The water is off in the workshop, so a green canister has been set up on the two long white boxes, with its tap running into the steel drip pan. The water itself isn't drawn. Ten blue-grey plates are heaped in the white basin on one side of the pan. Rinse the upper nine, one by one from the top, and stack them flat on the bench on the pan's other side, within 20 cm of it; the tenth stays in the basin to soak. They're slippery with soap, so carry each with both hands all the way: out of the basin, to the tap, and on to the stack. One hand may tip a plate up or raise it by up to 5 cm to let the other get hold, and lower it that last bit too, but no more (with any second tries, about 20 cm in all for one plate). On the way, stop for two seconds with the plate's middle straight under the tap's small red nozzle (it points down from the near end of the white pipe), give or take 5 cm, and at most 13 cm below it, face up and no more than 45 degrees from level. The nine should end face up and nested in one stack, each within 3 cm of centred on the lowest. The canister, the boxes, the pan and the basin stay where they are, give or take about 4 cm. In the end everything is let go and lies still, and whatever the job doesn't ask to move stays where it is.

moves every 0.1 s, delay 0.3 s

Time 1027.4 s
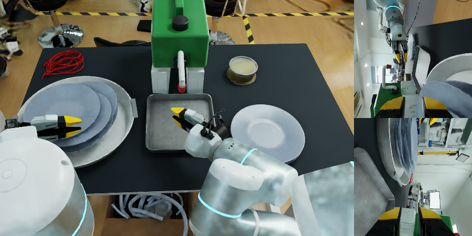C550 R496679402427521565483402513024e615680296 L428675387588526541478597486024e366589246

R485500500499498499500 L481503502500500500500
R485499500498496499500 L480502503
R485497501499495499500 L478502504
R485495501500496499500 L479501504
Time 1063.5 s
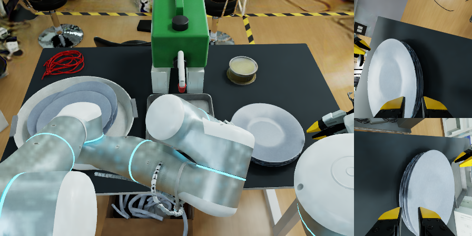C550 R609695393435576509428435523024e646553289 L546694385558576529437565457024e437661366

R492492501503502510500 L483503495502499492500
R497494502502502506500 L489502495501499495500
R497495503502502505500 L487504495501499495500
R492494502503501508500 L487500498503500493500
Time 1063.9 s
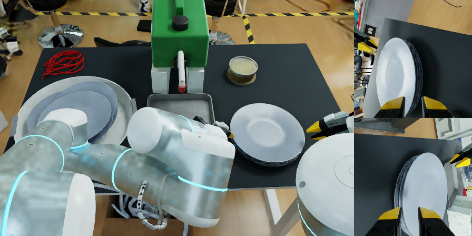C550 R606693392428569511434428522024e647556286 L541692386565567535444574462024e427663361

R488494501503501510500 L481504496503499493500
R491494501503502509500 L482503497502499492500
R491494502503502509500 L482505496502499492500
R490495502503502510500 L480505498502498492500
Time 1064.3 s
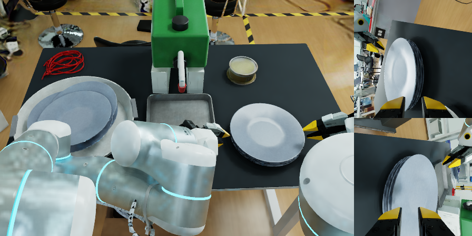C550 R602692392421560513442421521024e649561282 L537690386571559539452581466024e416666353

R489496502503502510500 L480506497502497492500
R491495502503502509500 L479506498502497493500
R491496502502502506500 L479507498500498495500
R491497502501502503500 L478506499498498498500
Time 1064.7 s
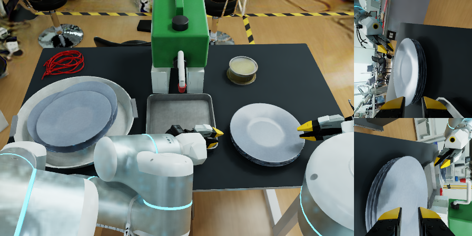C550 R596690391414549516454413519024e651568279 L532688386578546542462588473024e402669338

R488496502501501502500 L479501500499498499500
R485496501501501503500 L482497500500499498500
R486496501 L482499500
R486496501501501502500 L481500501500499499500
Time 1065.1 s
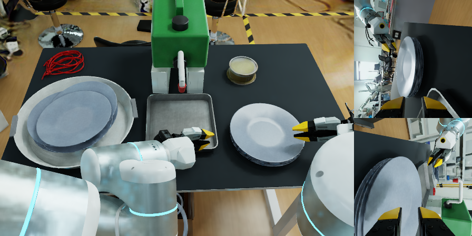C550 R592690391411542518461410518024e652572277 L526689386580541544468591474024e392669324

R487496501 L483498501501499498500
R486497501501501502500 L482500500
R492497501 L486501500e484487488
R491498501 L487499500e484484492
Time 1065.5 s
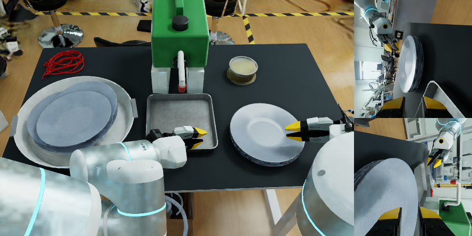C550 R585689391410539519464408517024e652574276 L520687386581538545470592475024e385665318

R491498501 L487500499500500500500
R486497500500501501500 L484500499
R485497500 L482499500e481480485
R486498500 L482498501500500500500e480478485
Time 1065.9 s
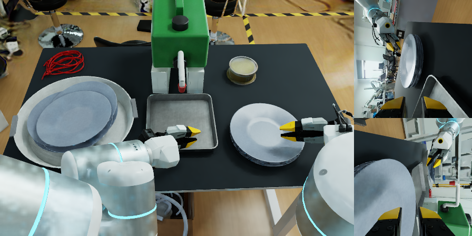C550 R581689391410538519465408517024e653576275 L516687386581537545471593475024e379661313

R486498500500501501500 L482500500
R486498500 L481499501
R486498500500502500500 L483498501
R486498500 L482498501
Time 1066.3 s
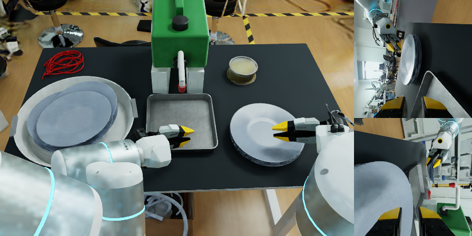C550 R575688391409537520466408517024e653577275 L510686386581537545471593476024e373654309

R484498498500502501500 L482498501500500499500
R485498499 L482498501
R485499499500502502500 L479500502
R486498500 L481498501
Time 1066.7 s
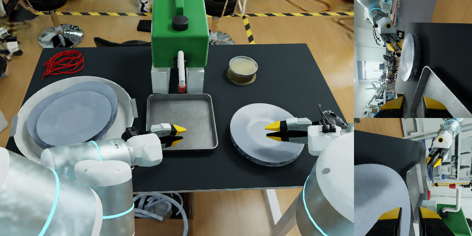C550 R569688390410537522466408517024e653578275 L505685386582536544471593477024e368647303

R486498499500502501500e501504500 L482497501
R486498499 L482497501501499500500
R485499499500502501500 L482497501
R484499500 L480499502e491478475
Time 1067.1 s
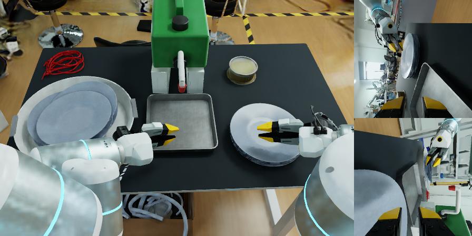C550 R563687390410536524468407518024e654581274 L499684386582536544472593477024e363640296

R484499499500502501500 L481499502
R485498499500503501500 L477511500500500502500
R484498498500503502500 L478506500
R485498499500503502500 L477500503
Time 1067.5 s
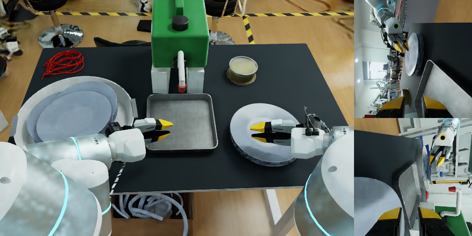C550 R558687390410535526469407518024e654584274 L494680387583533545474594479024e360633288

R486499500500503501500 L479499502
R485498499500503501500 L481498502
R485498499 L482497502
R486498499501503502500 L481497502501500500500
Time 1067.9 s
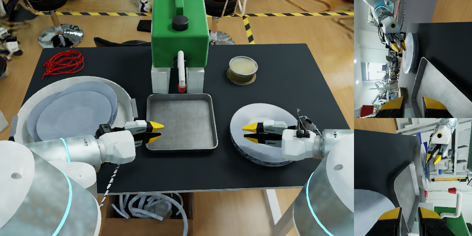C550 R551687389411534529471406520024e655589273 L488681387583534544473594479024e359626280

R486499500501504502500 L481497501e501487473
R484499498500504502500 L478499503e503488473
R485498499500504502500 L476502503
R486498499501504502500 L477501503500498500500
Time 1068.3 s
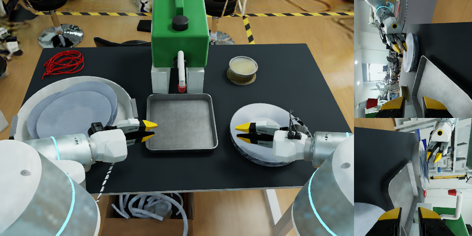C550 R546687389411533533473406520024e655595273 L483679387584533543473594480024e358620274

R486498499501504502500 L479499502
R486499499500504502500 L479500503
R486499499500504502500 L479499503501499500500
R485499499500504502500 L480498502
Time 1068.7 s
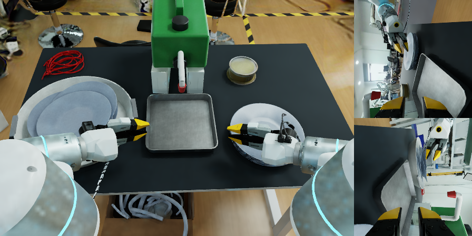C550 R539686389412530538476405520024e654605271 L477679387584532543474594480024e359616265

R486498499500504502500 L478499502
R485498499501504502500 L479499502
R486499499501505502500e490535490 L480499502501500500500
R485500499500505502500 L480499502
